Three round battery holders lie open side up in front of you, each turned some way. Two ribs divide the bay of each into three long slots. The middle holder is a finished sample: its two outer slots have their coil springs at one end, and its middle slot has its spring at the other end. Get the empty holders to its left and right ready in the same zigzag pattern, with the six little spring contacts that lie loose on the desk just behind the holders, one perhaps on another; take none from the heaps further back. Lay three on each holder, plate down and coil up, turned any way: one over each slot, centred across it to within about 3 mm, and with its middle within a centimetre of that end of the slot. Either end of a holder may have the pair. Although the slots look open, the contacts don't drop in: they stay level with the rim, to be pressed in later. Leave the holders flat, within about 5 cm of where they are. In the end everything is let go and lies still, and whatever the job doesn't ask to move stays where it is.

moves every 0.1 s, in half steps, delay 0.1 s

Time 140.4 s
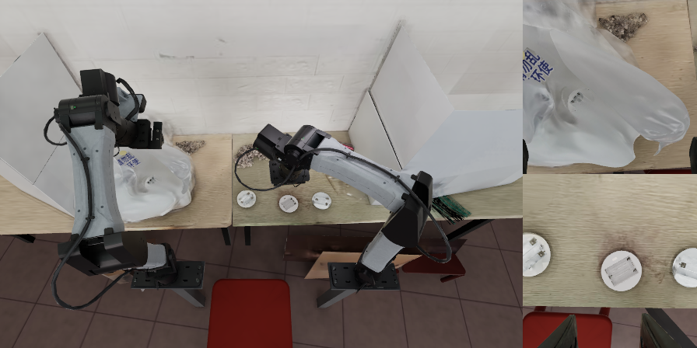C556 R521666357500594534599496510039 L422639369500587549600499502098

R508478512513514505500
R506480512511508505500
R504482511511504505500
R502482511511504505500
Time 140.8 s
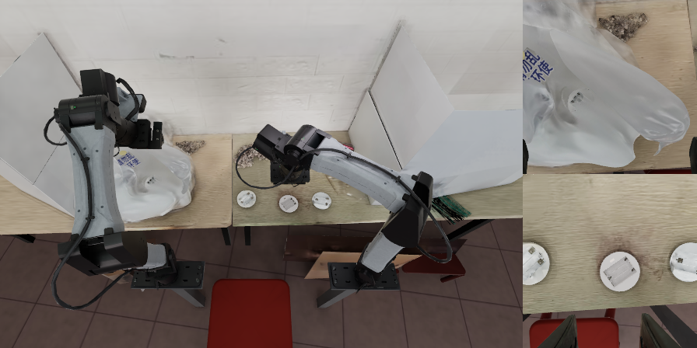C556 R521665357502593536600497503039 L422639369500587549600499502098

R502482511511502505500
R502482511511502505500
R502482511511502505500
R502482511511502505500
R502482511509502504500
R502482511509502504500
R500482510509502504500
R500482510511502505500
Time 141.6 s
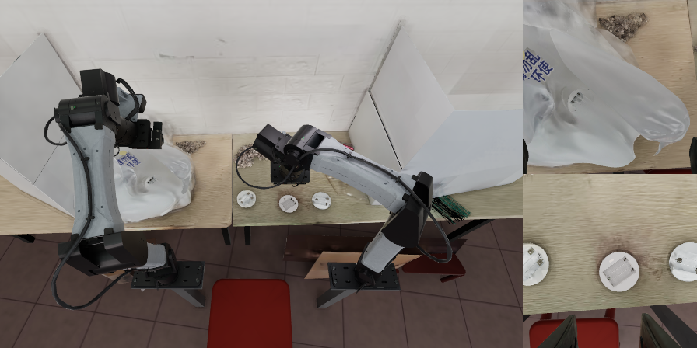C556 R521665357503593536600496502039 L422639369500587549600499502098

R499482512511502505500
R499482512511502505500
R499484512511502505500
R499484512509502504500
R500484510509502504500
R500482510511502505500
R499484512509502504500
R500484510509502504500
R499484512509502504500
R499484512509502504500
R499484512509502504500
R499484512509502504500
R500484510509502504500
R500484510509500504500
R500486508509500506500
R498486508507500506500
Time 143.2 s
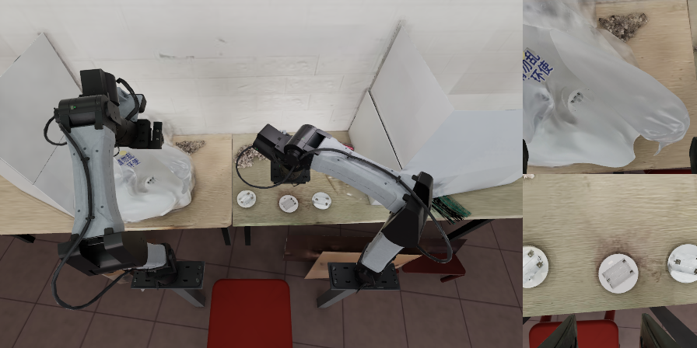C556 R522665358503593537600496502039 L422639369500587549600499502098

R499488506507500506500
R501488506507500506500
R501488506507500504500
R501488506507500504500
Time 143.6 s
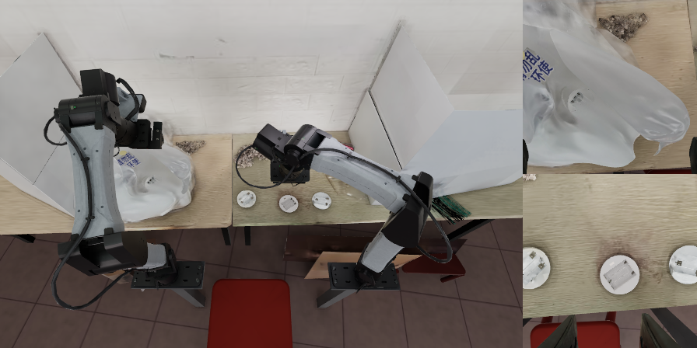C556 R521664358502593538600497502039 L422639369500587549600499502098

R501488504505500503500
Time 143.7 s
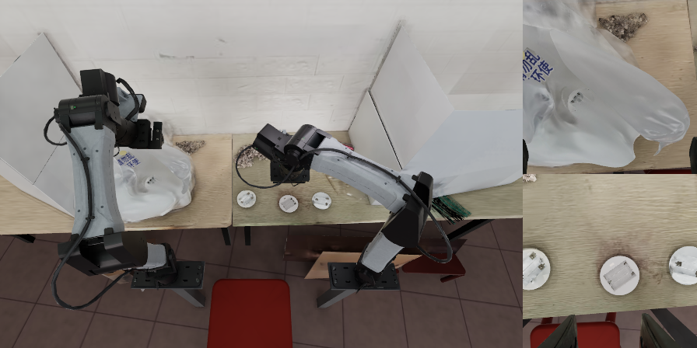C556 R521664358503593538600497502039 L422639369500587549600499502098

done
